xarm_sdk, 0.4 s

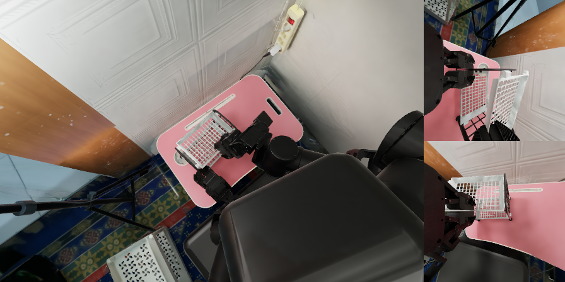R 295 -91 212, 25 25 -94, -96 -3 -27, 2. L 293 20 110, 76 8 -65, 11 -99 1, 5. Camera 173 48 1153, 18 -14 -97, -65 -76 -1
right.set_servo_cartesian([295.2, -90.7, 211.9, -163.9, 13.3, -84.2])
right.set_gripper_position(25)
left.set_servo_cartesian([293.5, 20.3, 109.7, 179.2, -49.5, 6.7])
left.set_gripper_position(54)

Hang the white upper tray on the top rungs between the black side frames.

right.set_servo_cartesian([297.3, -91.5, 205.3, -163.6, 12.3, -83.6])
right.set_gripper_position(0)
left.set_servo_cartesian([295.3, 20.8, 109.4, 179.6, -49.9, 5.9])
left.set_gripper_position(0)
